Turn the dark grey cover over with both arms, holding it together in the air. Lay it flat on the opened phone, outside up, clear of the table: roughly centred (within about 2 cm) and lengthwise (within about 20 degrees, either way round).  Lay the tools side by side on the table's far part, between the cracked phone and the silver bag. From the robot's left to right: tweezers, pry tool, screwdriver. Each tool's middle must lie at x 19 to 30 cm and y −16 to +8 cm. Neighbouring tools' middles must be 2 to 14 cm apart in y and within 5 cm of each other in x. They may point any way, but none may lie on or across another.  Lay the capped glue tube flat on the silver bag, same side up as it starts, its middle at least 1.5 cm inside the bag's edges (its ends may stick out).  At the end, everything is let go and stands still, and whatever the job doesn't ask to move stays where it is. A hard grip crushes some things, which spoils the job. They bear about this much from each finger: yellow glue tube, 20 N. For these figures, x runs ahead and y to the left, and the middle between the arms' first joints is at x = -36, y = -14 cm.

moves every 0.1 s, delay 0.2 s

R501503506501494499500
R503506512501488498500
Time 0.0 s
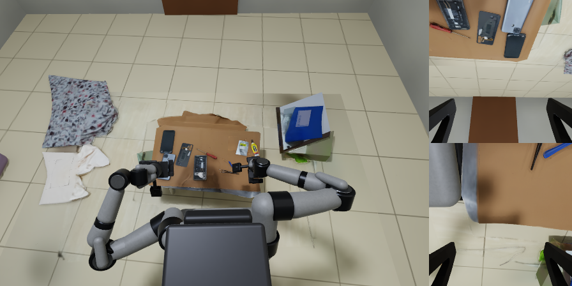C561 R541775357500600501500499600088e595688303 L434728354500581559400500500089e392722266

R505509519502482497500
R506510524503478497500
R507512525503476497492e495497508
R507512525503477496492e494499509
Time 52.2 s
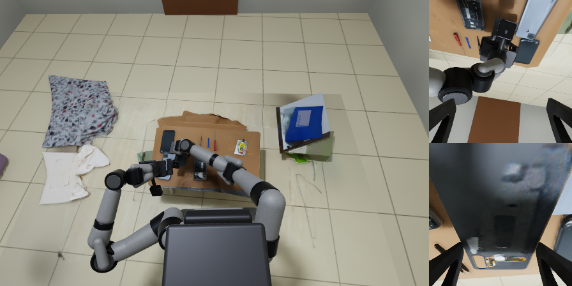C561 R445796406503595530403496522072e516723340 L435731355516581556402519500089e393725264

R512445495496499516500 L500507507498499475500e508525501
R512444494496499516500 L500503508499499475500
R509443492496498516500 L500502508500499476500
R507442491496497517500e533489501 L501506508498499476500
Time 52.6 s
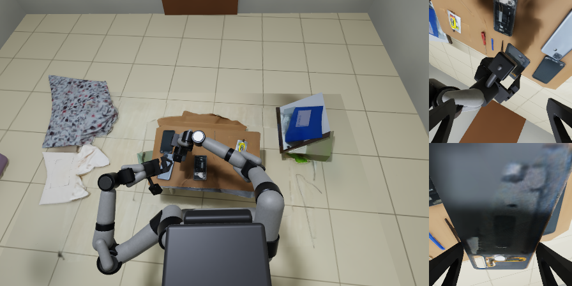C561 R448774403481595524405476521072e535724342 L436735358543573552415552497089e396733263

R507444491495497517500e530487500 L502505508498499475500
R507441493496497517500 L502504509498499475500
R505441493497497517500 L502503510498498475500e509519505
R503446490497497516500 L502502511498498476500e510520506
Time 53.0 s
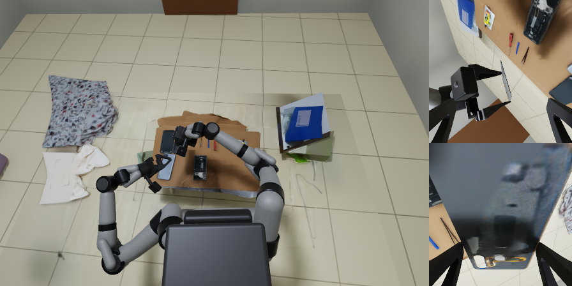C561 R451750398455588514414453521072e548722342 L437738361568553550441581494089e399740263

R502458491498498513500 L503499512499498475500
R502468493499498510500e511494499 L504497512499498475500
R500484496499499506500e507494500 L504497512498498475500
R500492500 L504496512498498475500
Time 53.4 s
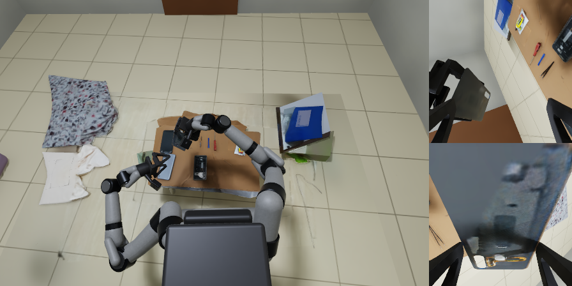C561 R452733395440579509423439520072e554721341 L440739365582529549472595490089e402746265

R498493499 L504495512498498475500
R497492499 L505493511498499475500
R496492499 L505491511498499475500
R496493499 L504491511498498475500
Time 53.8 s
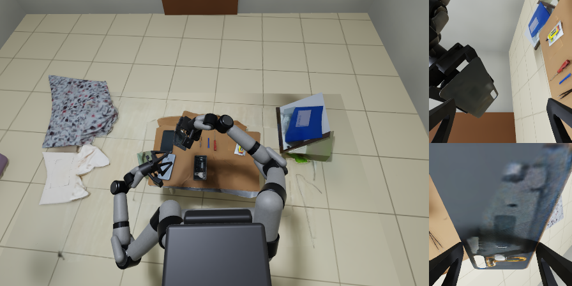C561 R453733395439578509424438521072e555720341 L442738368587506549501599486089e405750266

R498495499 L504491510498498474500
R498497499 L504491509498498474500
R498498499 L504490509498498475500
L504490509498498475500
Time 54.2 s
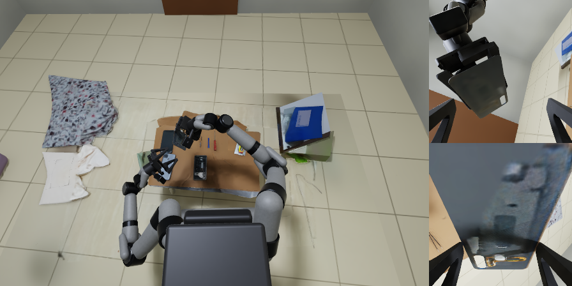C561 R453732395438578509424438520072e555720341 L445736372583478550535592482089e409755268

L504490508498499475500
L504489507498499476500
L502490506499499481500
L502492505499499486500
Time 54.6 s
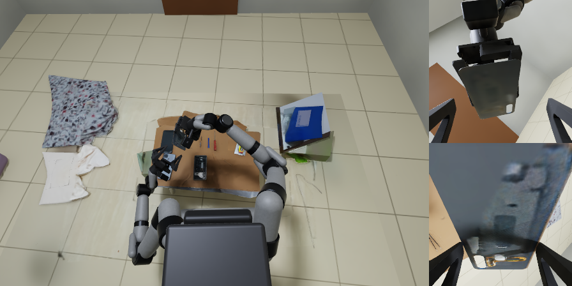C561 R452732395438578509424438520072e555720341 L447733375569451553567571479089e416761268

L500495504499499492500
L499496502500500497500
L499498501
L499498501
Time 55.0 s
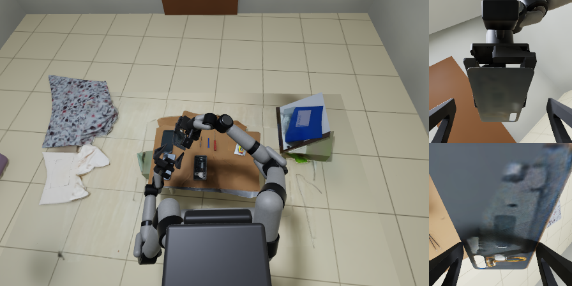C561 R452732395438578509424438520072e555720341 L448731376562443554575562479089e420763269

hold
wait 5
L507495505501499500500
L513490510
L516487511
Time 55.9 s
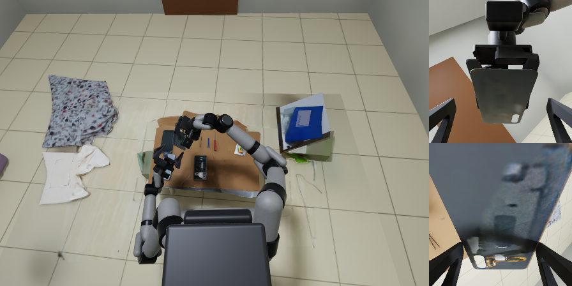C561 R452732395438578509424438520072e555720341 L448730376562443554575562479089e420763269

L513485510
L508492506501499500492
L503496502501499500492
L500500501500499500485
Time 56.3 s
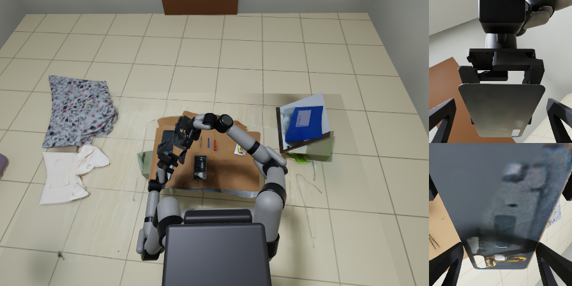C561 R452732395438578509424438520072e555720341 L453726380562443554576562480088e422764272

L500501500500500500485
L500500500500500500485
L500500500500500500485
L500500500500500500492
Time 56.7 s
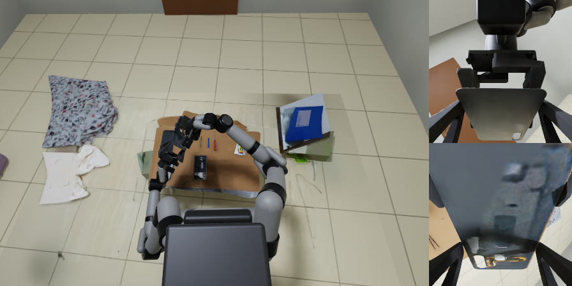C561 R452731395438578509425437520072e555720341 L453726381562443554576562480071e422765273

L500500500500500500492
L500500500500500500492
hold
hold
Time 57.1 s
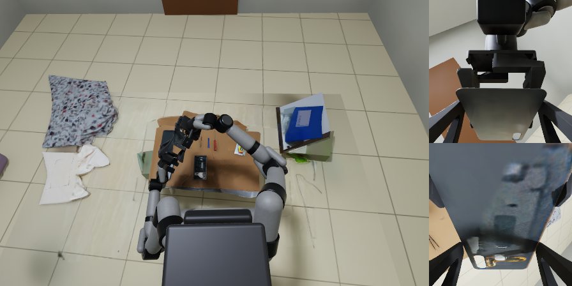C561 R452731395438578509425437520072e555721341 L453726381562443554576562480071e421764273

hold
R500500500499501505500 L500500500499501506490
R500500501498502510500 L500499501498502511490
R499499501497503517500 L501500502497503518490
R500502502496504521500 L502501502496504522490
R500501502496505524500 L502501502495505524490
R501501502495505524500 L502501502495505524490
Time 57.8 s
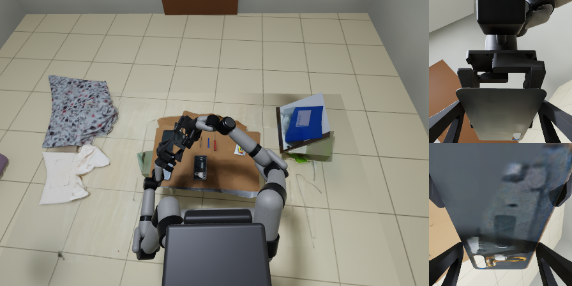C561 R451730395424565510439424523072e557727338 L453725381573457553562575477071e415760273

R501501502496505523500 L503502502495505524490
R500500502496505524500 L502501502496505524490
R500500501496505524500 L502501502496505524490
R500501501496504523500e496525483 L502501502496504524490
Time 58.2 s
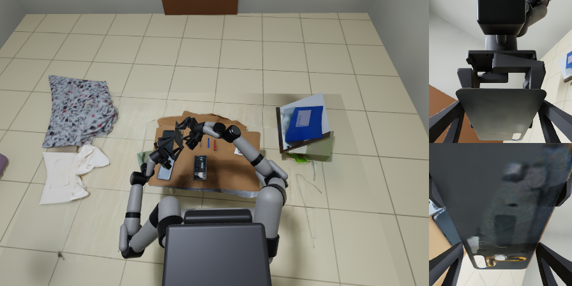C561 R451730395408538513468411531072e558738331 L454724382586485549533589469071e404751275

R499499502496504523500e493523484 L501500502496504524490
R499500502496505523500 L501501503495504524490
R499500501496505524500 L501502502495505525490
R499500502496505524500 L501502502496504525490
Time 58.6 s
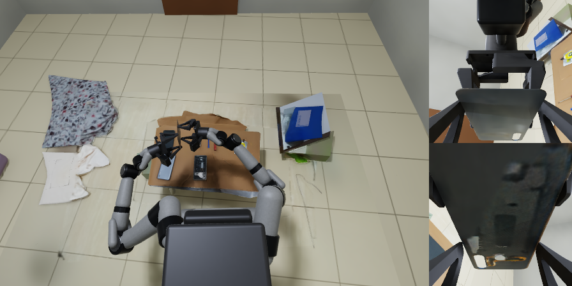C561 R451729396402508517499407536072e555748324 L454724382588516544502593464071e397741279

R499499501496504524500 L501501502496504524490
R499499502496504524500 L500501502496504524490
R499498501496505524500 L500501502496505525490
R499497501496505524500 L500499501496505525490
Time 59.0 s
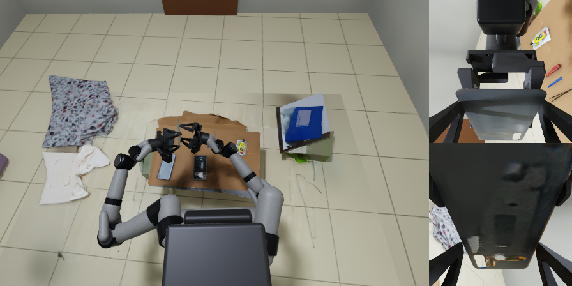C561 R450729397405477523530414540072e547756318 L454725383581545538470587460071e391728285

R499497502496505524500 L500499501496505525490
R498498501496504524500 L500501501496504524490
R499498501497504523500e471504496 L500501501496504524490
R499498501497504523500e469502497 L500500501496504523490e501432514
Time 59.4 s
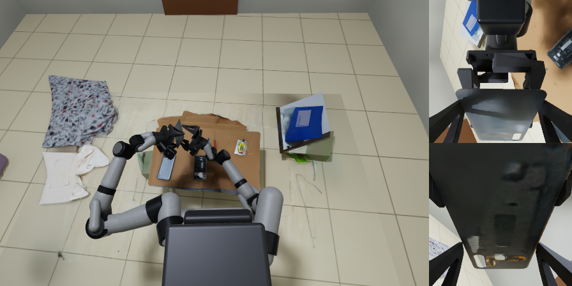C561 R450728397417453530556428541072e538761315 L455724383567568531445573459071e387714290

R499497501497504519500 L499500501497503520490
R499501502497503514500 L500504502497503516490
R499507500497501506516 L499508500497501507490e505469505
R499502500499501502516e491502495 L499503500499501503490e503480502
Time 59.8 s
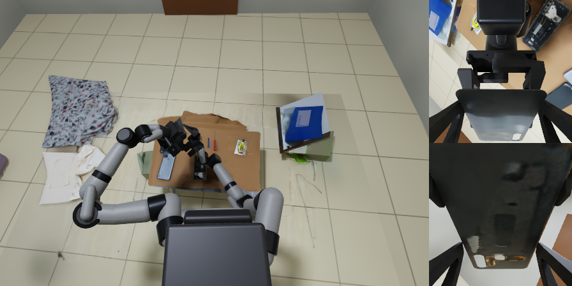C561 R450727398436432536576450540072e527761314 L455724384545586525424551460071e388691295

R501498500500501501512e494502496 L501496500502501502490
R500498500 L501495500
R499502499 L500501498
R499504499
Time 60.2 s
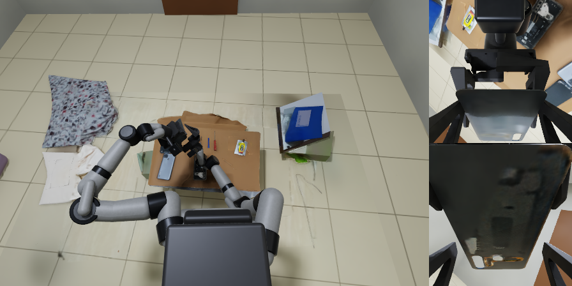C561 R450726398439430537578452539085e524762313 L455724384543587525422549461071e389686296

R514509499
R528516499
R546525499 L501506499500501502490
R553529496 L503512498500502503490
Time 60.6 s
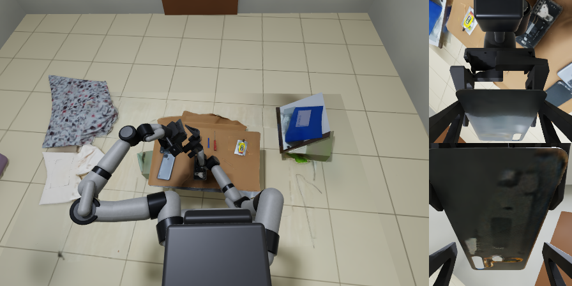C561 R452728397438430536578452540085e526762312 L454725384543587524422549460071e388686296

R547526493500499488500e542508484 L505520497501503504490
R537523493501498477500e552503484 L506525496502504505490
R532519492502498473500 L507531495502505507490
R531520492501499472500 L507535495502505508490
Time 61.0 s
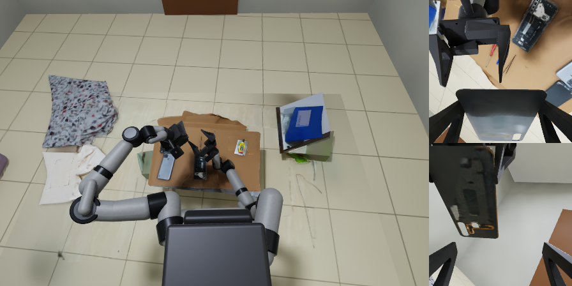C561 R472738394428440535570441540085e543765306 L456731382539589524419546464071e389685297

R532517492502499472500 L509543493503506509490e503502509
R531517491502499472500 L510548492503507510490e504505511
R532518492502499472500 L512556489502508511490
R531517491501498473500 L513561489502509512490
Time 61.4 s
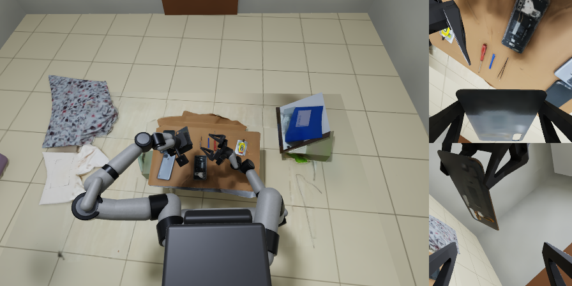C561 R482745391412466533545420539085e561762301 L459743381531591527412538472071e390684300

R532517492501498473500 L514562488503509513490
R532517491502498472500 L514561488503509513490e512513527
R533517491502499472500e541460495 L513558487502509512490e511519526
R532517491502499472500e538458496 L511556487501508511490
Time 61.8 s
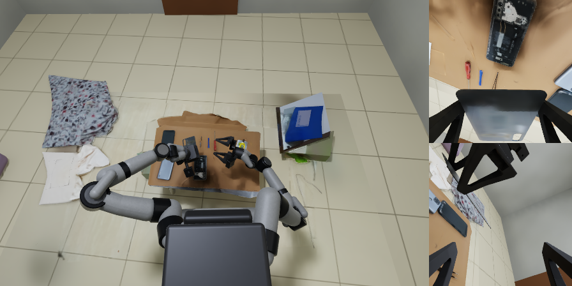C561 R494753387405501531511408538085e579752298 L464765378518594530404523484071e394684308

R532517491502499472500 L509549490501507510490
R533516492502499472500 L510540493502507509490
R533518491502498472500 L507533495502505507490
R533519490502498471500 L506529494502504506490
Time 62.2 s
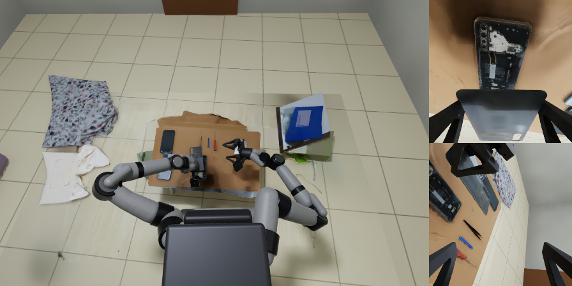C561 R506759383411535530476410536085e592737295 L468785374508595531401510495071e400689318

R532517491502499473500 L505523497502503505490e518499520
R530515492501499475500 L505518498501503504490e519495520
R525514494501499480500e509464501 L503509499501503503490
R519511495501499484500e506470502 L502501502
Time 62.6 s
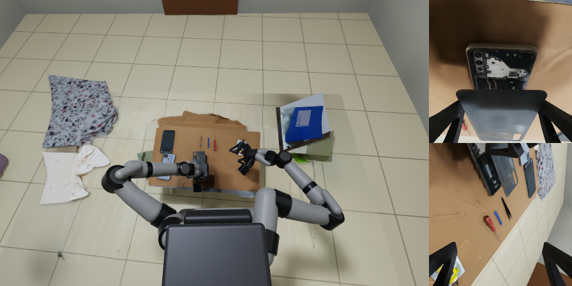C561 R520766380432567529441426532085e600721294 L470797371501595532400501500071e405692325

R510503498501500492500 L501500503
R503498501 L501500502
L501500502
L501500502
